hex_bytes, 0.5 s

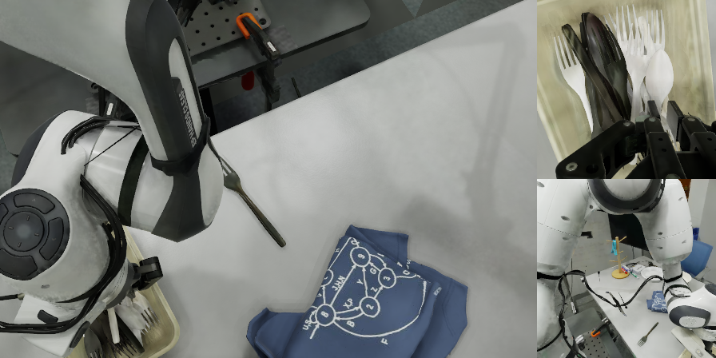R -200 762 109, -3 100 1, 94 2 33, 15. Camera 808, 0 94 34, 100 0 0

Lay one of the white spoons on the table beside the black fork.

8067FD843800800800D2A
